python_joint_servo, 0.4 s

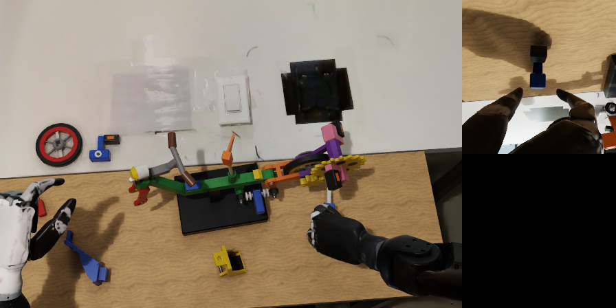R joints -54 -65 75 -36 -71 -6 23, 361 -194 80, 52 -12 -85, 22 98 0, 37, tips 15 84 170, 14 136 190, 6 91 124, -8 97 116, -31 110 118. L joints -13 38 6 -33 20 9 -5, 413 229 303, 61 -76 -24, 58 22 79, 29, tips -12 96 163, -12 148 170, -3 110 116, 11 112 111, 35 114 109. Camera 139 15 1118, 35 -4 -94, -12 -99 0
right.servo_j([-0.939, -1.127, 1.300, -0.629, -1.237, -0.101, 0.409])
right.gripper.move(0.037)
right.move_thumb(0.015, 0.084, 0.170)
right.move_index(0.014, 0.136, 0.190)
right.move_middle(0.006, 0.091, 0.124)
right.move_ring(-0.008, 0.097, 0.116)
right.move_little(-0.031, 0.110, 0.118)
left.servo_j([-0.225, 0.656, 0.100, -0.571, 0.344, 0.164, -0.090])
left.gripper.move(0.029)
left.move_thumb(-0.012, 0.096, 0.163)
left.move_index(-0.012, 0.148, 0.170)
left.move_middle(-0.003, 0.110, 0.116)
left.move_ring(0.011, 0.112, 0.111)
left.move_little(0.035, 0.114, 0.109)

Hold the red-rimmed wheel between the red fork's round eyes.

right.servo_j([-1.011, -1.153, 1.313, -0.664, -1.190, -0.094, 0.442])
right.gripper.move(0.044)
right.move_thumb(0.015, 0.085, 0.170)
left.servo_j([-0.230, 0.656, 0.102, -0.562, 0.339, 0.150, -0.085])
left.gripper.move(0.036)
